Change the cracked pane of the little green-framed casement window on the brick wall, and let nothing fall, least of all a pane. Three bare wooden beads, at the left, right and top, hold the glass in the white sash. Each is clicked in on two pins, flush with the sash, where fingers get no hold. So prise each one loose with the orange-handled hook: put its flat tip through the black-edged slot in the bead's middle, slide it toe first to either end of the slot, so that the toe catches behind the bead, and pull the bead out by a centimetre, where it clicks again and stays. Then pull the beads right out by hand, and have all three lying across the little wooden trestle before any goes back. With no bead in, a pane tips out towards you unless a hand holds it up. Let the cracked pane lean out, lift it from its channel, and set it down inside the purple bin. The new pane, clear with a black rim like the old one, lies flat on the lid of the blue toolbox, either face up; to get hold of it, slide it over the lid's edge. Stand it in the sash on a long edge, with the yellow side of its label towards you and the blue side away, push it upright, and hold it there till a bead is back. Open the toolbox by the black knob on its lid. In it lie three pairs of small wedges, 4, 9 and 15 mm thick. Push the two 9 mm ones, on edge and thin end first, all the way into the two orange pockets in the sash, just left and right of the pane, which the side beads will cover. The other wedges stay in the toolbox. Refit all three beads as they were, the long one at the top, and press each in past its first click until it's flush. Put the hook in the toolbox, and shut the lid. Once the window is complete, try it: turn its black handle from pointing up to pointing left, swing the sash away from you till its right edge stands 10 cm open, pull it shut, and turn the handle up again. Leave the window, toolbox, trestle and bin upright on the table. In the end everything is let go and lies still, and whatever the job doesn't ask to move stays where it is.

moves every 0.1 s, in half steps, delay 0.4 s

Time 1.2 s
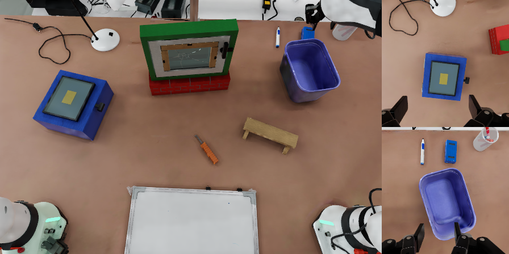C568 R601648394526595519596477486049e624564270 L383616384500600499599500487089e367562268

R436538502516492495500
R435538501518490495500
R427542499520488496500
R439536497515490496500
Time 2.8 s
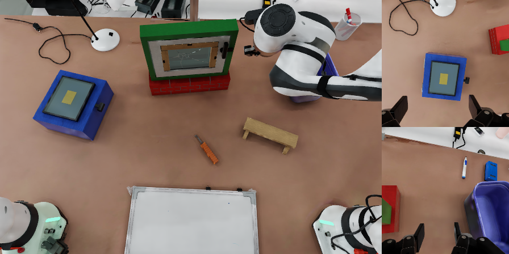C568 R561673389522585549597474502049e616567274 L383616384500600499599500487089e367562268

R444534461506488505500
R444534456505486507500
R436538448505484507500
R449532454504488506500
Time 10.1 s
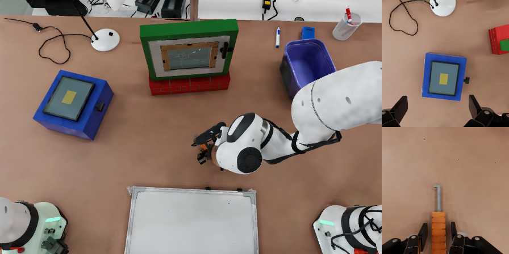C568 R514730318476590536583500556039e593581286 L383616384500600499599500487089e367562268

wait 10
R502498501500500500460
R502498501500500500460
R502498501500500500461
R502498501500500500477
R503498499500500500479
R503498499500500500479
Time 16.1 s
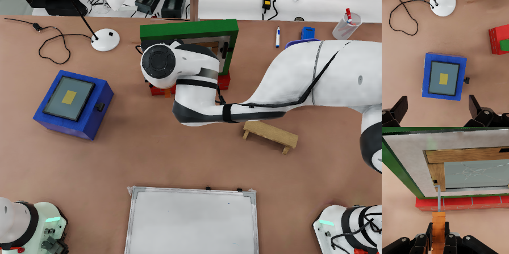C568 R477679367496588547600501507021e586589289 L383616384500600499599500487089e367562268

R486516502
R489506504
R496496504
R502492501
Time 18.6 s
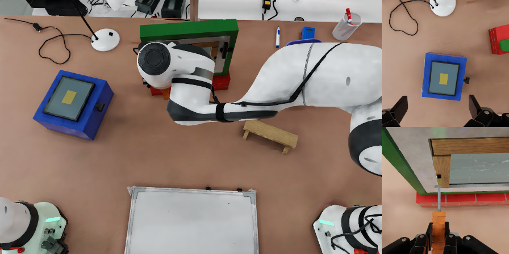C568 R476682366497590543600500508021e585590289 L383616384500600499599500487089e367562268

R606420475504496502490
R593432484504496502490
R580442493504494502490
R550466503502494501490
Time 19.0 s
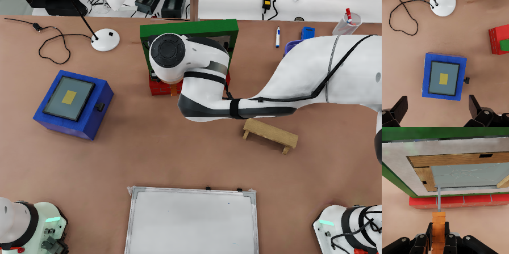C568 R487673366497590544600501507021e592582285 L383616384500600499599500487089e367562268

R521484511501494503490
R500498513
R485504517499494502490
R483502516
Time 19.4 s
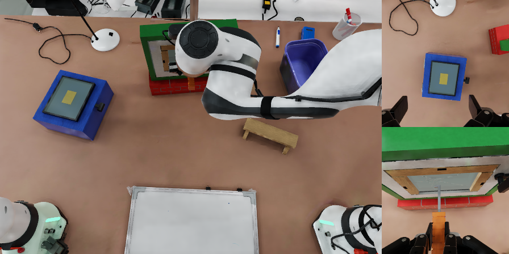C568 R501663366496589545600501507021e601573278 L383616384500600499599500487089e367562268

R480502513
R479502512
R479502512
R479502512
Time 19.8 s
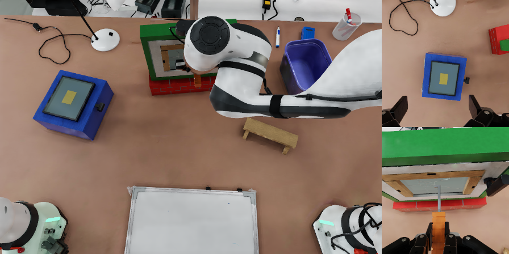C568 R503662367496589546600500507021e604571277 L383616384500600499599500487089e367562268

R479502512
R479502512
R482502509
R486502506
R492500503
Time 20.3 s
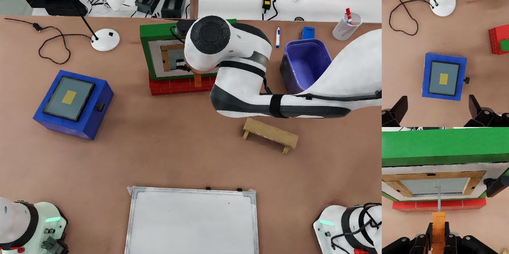C568 R503662367496589546600500508021e603572277 L383616384500600499599500487089e367562268

hold
hold
R504498497
R505498498
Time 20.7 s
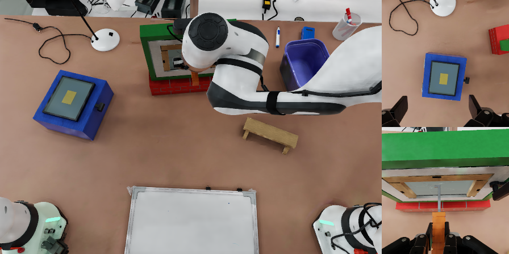C568 R500663369495589545600502509021e603573279 L383616384500600499599500487089e367562268

R505498498
R505498498
R505498498
R505498498
R505498498
R505498498
R505498498
R505498498
R505498498
R505498498
R505498498
R505500498
R505500498
R504500500
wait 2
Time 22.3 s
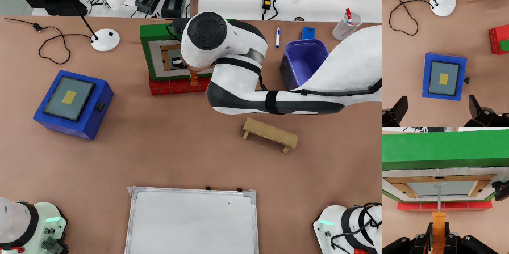C568 R500662368494589545600502509021e603573279 L383616384500600499599500487089e367562268

hold
hold
R500500509
R497500514
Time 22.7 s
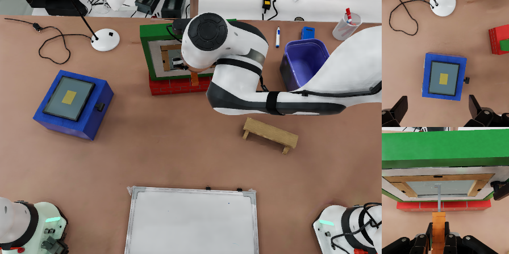C568 R500662368495589545600501509021e603573279 L383616384500600499599500487089e367562268

R496500516
R495500520
R491500522498500499490
R489500521
R487500522
R482502522
R481506520
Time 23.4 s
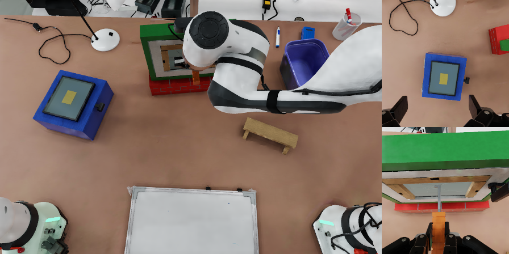C568 R502662370495589545600501508021e603573279 L383616384500600499599500487089e367562268

R480508517
R479510514
R480510513
R481510511
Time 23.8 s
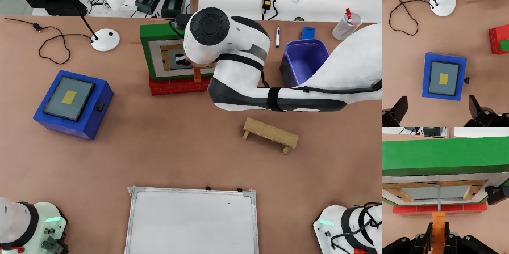C568 R502661371496589546600500508021e603573279 L383616384500600499599500487089e367562268

R484508505
R487504503
R492500503
R494496504
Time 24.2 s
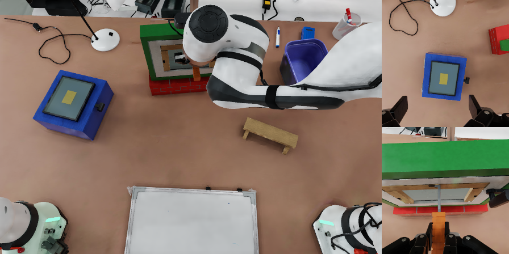C568 R501662373496589545600500508021e602574280 L383616384500600499599500487089e367562268

R494496504
R494496504
R494498504
R491496504
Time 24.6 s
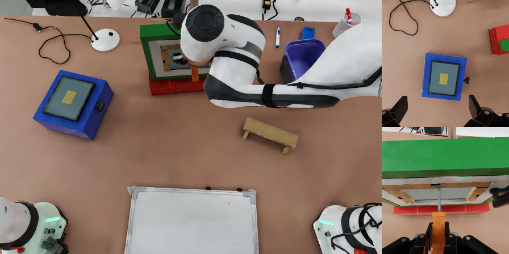C568 R501663372496590544600500508021e601575281 L383616384500600499599500487089e367562268

R489494504
R489494504
R489494504
R491494504
R491494504
R491494504
R491494504
R491494504
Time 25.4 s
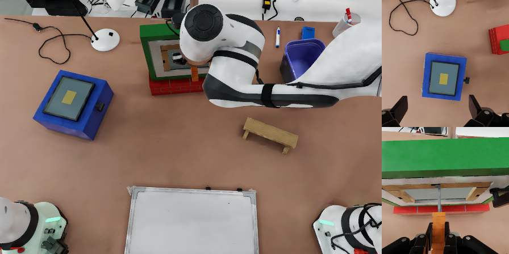C568 R500662372497590544600500508021e601575282 L383616384500600499599500487089e367562268

R491494504
R491494504
R491494504
R491494504
R491494504
R494494499
R496496496
R496496496
R496496496
R496496496
R496496496
R496496496
R496496496
R500498496
R503500495
R504500496
R504500496
R504500496
R505500494
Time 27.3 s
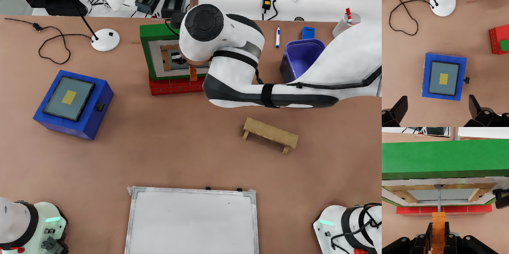C568 R499662372495589544600501509021e601575281 L383616384500600499599500487089e367562268

R504500496
R504500496
R504498496
R506498496
R505498498
R505498498
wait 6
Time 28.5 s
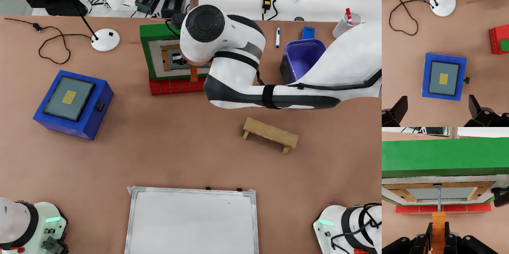C568 R500662372495589545600501509021e602574281 L383616384500600499599500487089e367562268

R496500503
R495500506
R494500508
R492500512
R491500509
R491500509
R489500508
R489500508
R489500508
R489500508
R492504507
R493506505
R495506506
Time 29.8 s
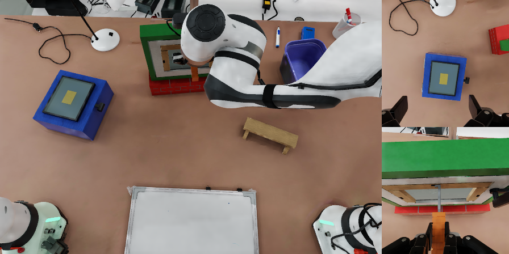C568 R500662372496589545600501509021e602574281 L383616384500600499599500487089e367562268

R496504507
R499502506
R502500505
R503498504
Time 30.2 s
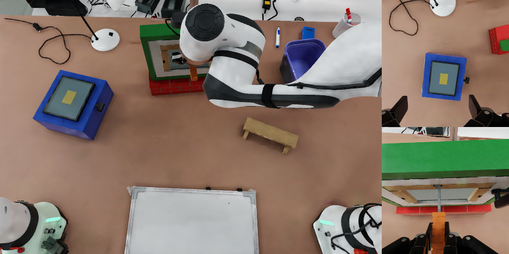C568 R499662372495589545600501509021e601575281 L383616384500600499599500487089e367562268

R504498497
R504498496
R505498494
R505498494
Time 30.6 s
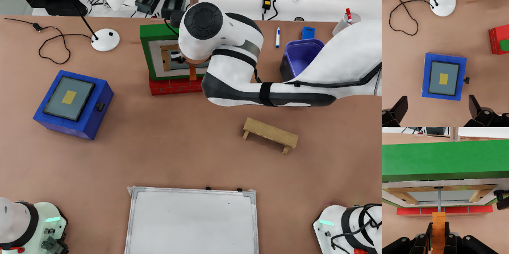C568 R499662374495590544600501508021e601575282 L383616384500600499599500487089e367562268

R504498493
R503498495
R503498495
R504498496
R504498497
R504496497
R504496497
R504496497
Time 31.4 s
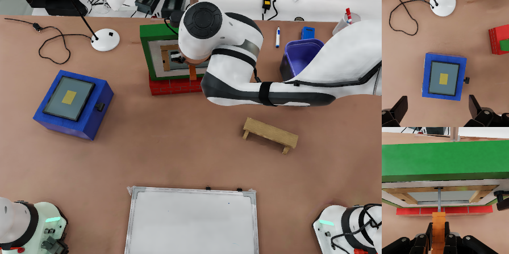C568 R499662373495590544600501509021e601575282 L383616384500600499599500487089e367562268

R504498497
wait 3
R503500504
R500500504
R502500510
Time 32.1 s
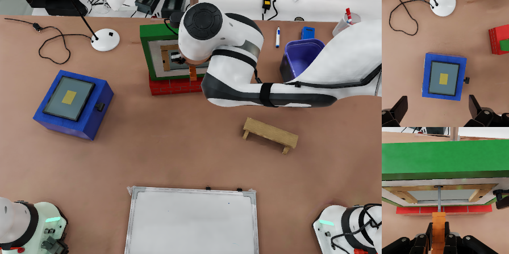C568 R499662373496590544600501509021e601575282 L383616384500600499599500487089e367562268

R504500515
R504502515
R501502521
R497502523
R494502526
R492502525
R489502521
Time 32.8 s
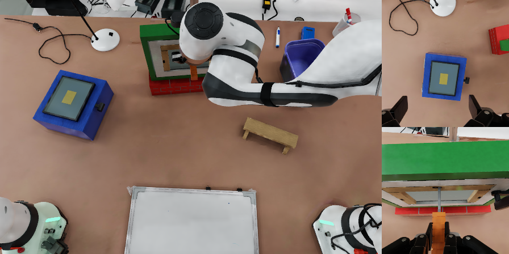C568 R500662374496589544600500509021e601575282 L383616384500600499599500487089e367562268

R489502521
R489502521
R489502521
R490502520
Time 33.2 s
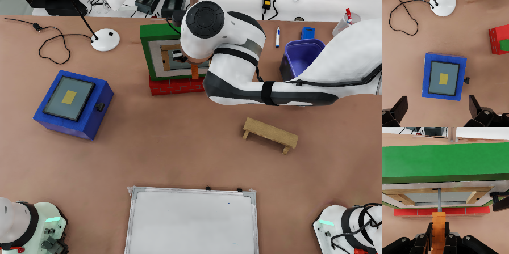C568 R500662374496589545600500508021e601575282 L383616384500600499599500487089e367562268

R490502515
R492502507
R494502499
R495500497
R495500497
R490500497
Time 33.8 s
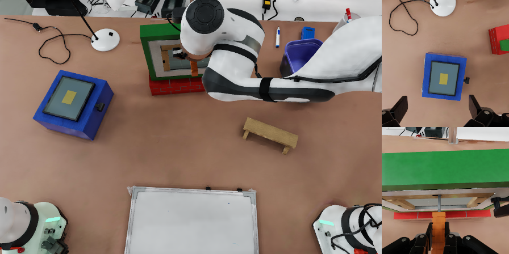C568 R500662377496589545600501508021e601576284 L383616384500600499599500487089e367562268

R484500496
R486500497
R487500498
R494500499
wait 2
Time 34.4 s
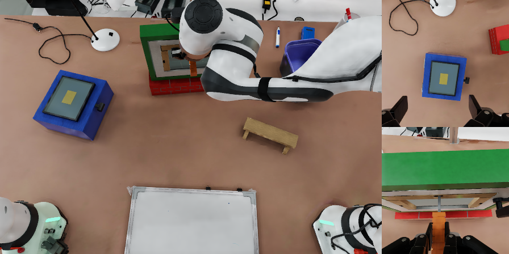C568 R499662377495589545600501509021e600577284 L383616384500600499599500487089e367562268

hold
R502500492
R502500487
R504502484
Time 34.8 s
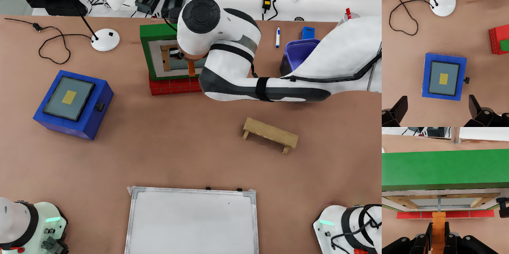C568 R498662377495589545600501509021e599577284 L383616384500600499599500487089e367562268

R504502484
R504502484
R504502484
R504502484
R504502484
R505502485
R506500483
R508498484
R509498487
R507498490
R509498491
R509498491
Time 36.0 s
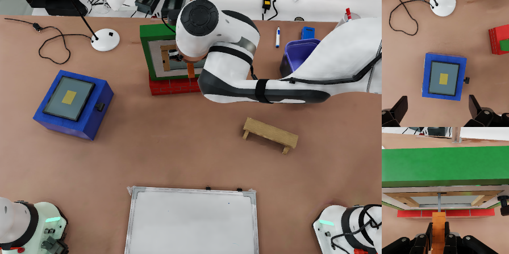C568 R497662375495589544600501510021e599577284 L383616384500600499599500487089e367562268

R508498488
R509498487
R508498488
R505500494
hold
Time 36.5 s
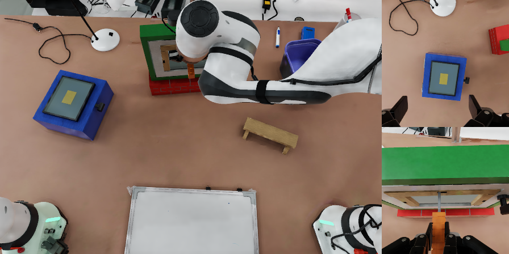C568 R497662375495589545600501509021e600576283 L383616384500600499599500487089e367562268

hold
hold
hold
hold
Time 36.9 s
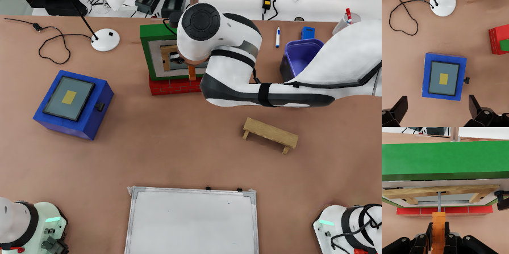C568 R498662373496589545600500509021e600576282 L383616384500600499599500487089e367562268

hold
R500500500
R500500496
hold
hold
R500500500
R501500503
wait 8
R496498503
R496498503
hold
hold
hold
hold
hold
R499500511
R500500518
R502502523
R499502520
R496502516
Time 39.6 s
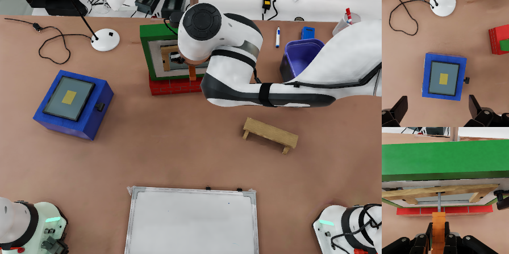C568 R499662373495589545600501508021e601575282 L383616384500600499599500487089e367562268

R497502510
R501502507
R502502501
R501502494
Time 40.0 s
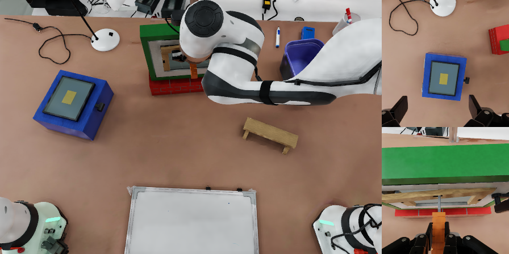C568 R500662375496589545600501508021e601575282 L383616384500600499599500487089e367562268

R502502492
R502502492
R502502492
R502502492
R502502492
R502502492
R503502490
R504502491
R505500494
R504498497
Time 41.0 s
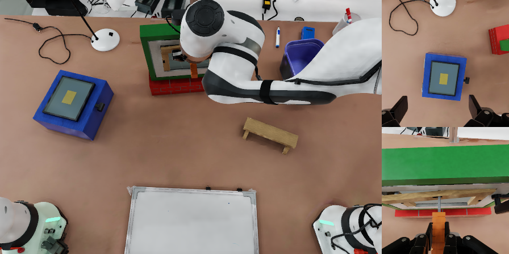C568 R500662375495589544600501509021e601575282 L383616384500600499599500487089e367562268

hold
hold
hold
hold
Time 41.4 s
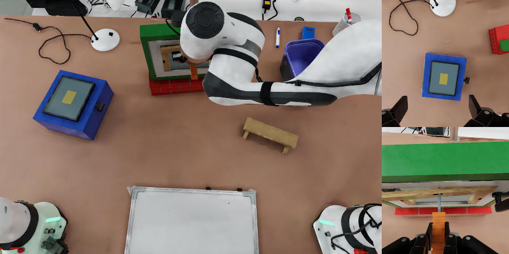C568 R500662374495589544600501509021e601575282 L383616384500600499599500487089e367562268

hold
R500502496
R502502492
R502502487
R504500484
R502498487
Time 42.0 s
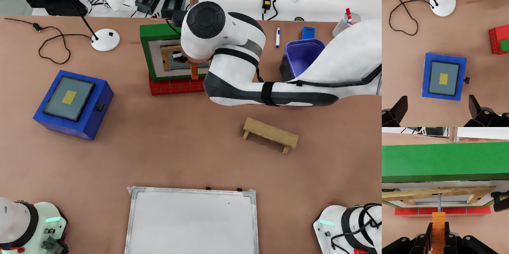C568 R500662374495589544600501509021e601575282 L383616384500600499599500487089e367562268

R503498490
R502498496
hold
hold
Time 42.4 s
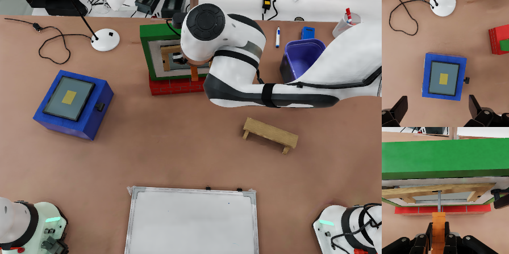C568 R500662372495590544600501509021e601574281 L383616384500600499599500487089e367562268

hold
R501500485
R502500470
R503490445501500507490
R501482427500500513490
R494462432498500526490
R492444445497500538490
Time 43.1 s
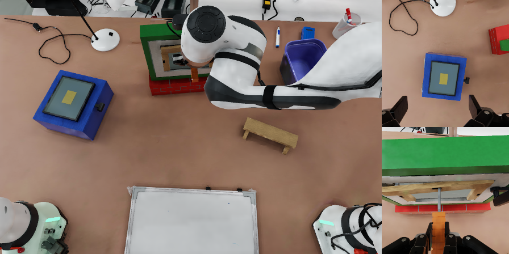C568 R500663371495590544600501509021e602573279 L383616384500600499599500487089e367562268

R490430462496500545490
R491426473497500547490
R489428477497498547490
R484432474498498548490
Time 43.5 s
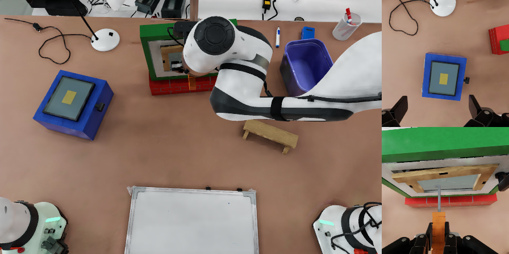C568 R497659361484589543599513509021e606570274 L383616384500600499599500487089e367562268

R479440474498498548490
R478448476498498548490
R477460479498496548490
R478470487500496540490
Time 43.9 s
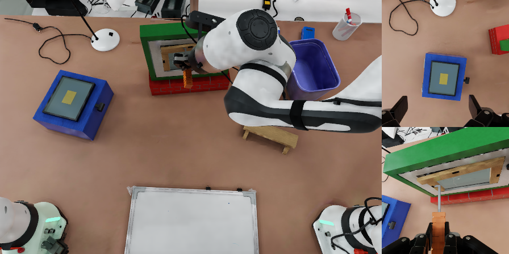C568 R494648358461582541591540507021e611565266 L383616384500600499599500487089e367562268

R482482491502498532490
R479488496502498528490
R479498498501498525490
R475500505501496525490
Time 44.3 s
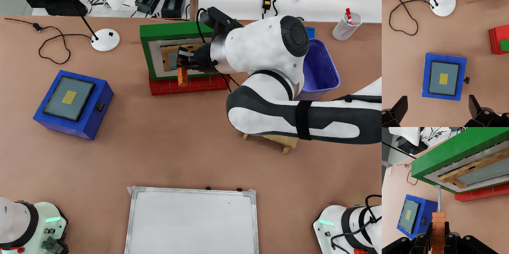C568 R491641354440570539578563505021e613564261 L383616384500600499599500487089e367562268

R467500508499494524490
R459496511500494522490
R456502521497494523490
R451508522498496526490
